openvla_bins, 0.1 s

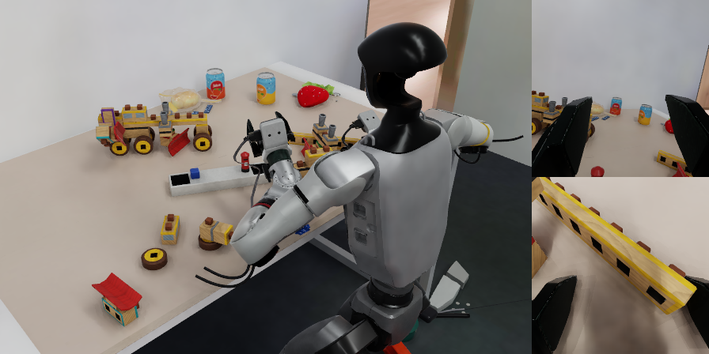R 243 -80 1493, -45 2 89, 85 -29 44, 83. L -5 -125 1192, -29 -80 52, 96 -28 10, 58. Camera 754, -1 -84 -54

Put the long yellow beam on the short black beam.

129 124 126 128 128 128 254 128 128 128 128 128 128 181
